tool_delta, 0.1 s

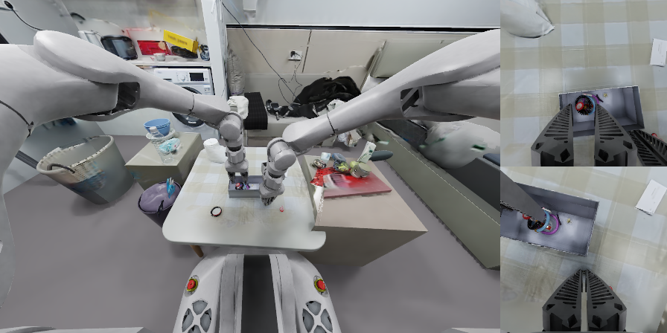R 83 585 401, -3 99 13, 97 0 24, 8. L -55 540 498, 2 99 13, 100 -1 -9, 54. Base. Camera 603, 0 66 75, 100 0 0

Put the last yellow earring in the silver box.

R500499500500500500492 L502499483500500500506 B500500500
